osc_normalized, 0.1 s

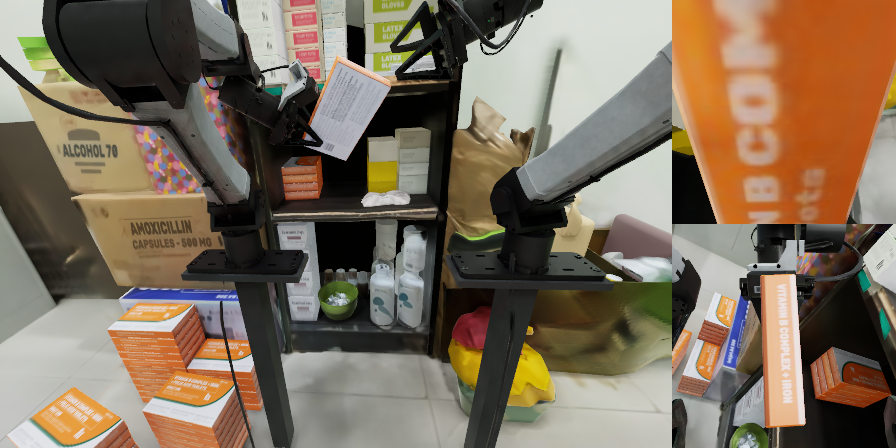R 130 -45 855, 15 92 -35, 87 5 49, 98. L 186 120 729, 36 -76 -54, -87 -7 -49, 23. Camera -409 2 788, 91 14 -39, 12 -99 -6

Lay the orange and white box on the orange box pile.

[0.000, 0.000, 0.000, 0.001, 0.000, -0.006, -1.00, -0.002, -0.001, -0.002, 0.000, 0.000, 0.000, 0.64]
